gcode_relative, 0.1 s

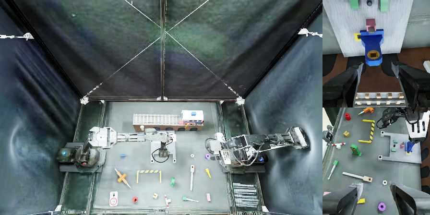R -29 -237 285, -6 59 -80, 99 12 1, 43. L 110 -2 115, 26 4 -96, -2 100 4, 44. Camera -228 7 1228, 44 0 -90, 0 -100 0

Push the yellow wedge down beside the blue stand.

T1 G91 G1 X0.0 Y0.0 Z0.0 A0.0 B0.0 C0.0 S43.7
T2 G91 G1 X0.0 Y0.0 Z0.0 A0.0 B0.0 C0.0 S45.1
